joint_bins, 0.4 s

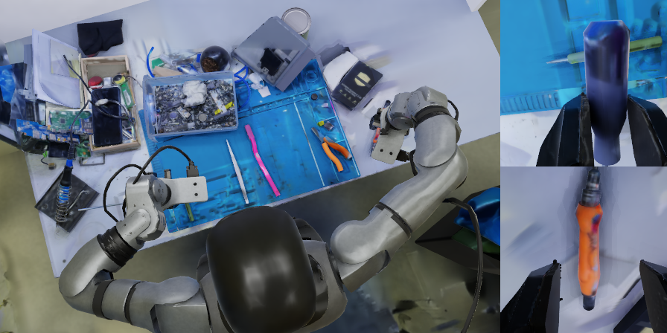R joints -76 -79 108 33 -31 -47 17, 233 -350 62, 7 -5 -100, 57 82 0, 43. L joints -44 66 -47 -40 17 56 -79, 216 132 94, 5 -17 -98, -98 17 -8, 20. Camera 42 24 1045, 19 -6 -98, -29 -96 0

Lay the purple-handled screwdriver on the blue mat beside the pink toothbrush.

128 128 128 128 128 128 128 140 75 96 78 129 127 134 129 24
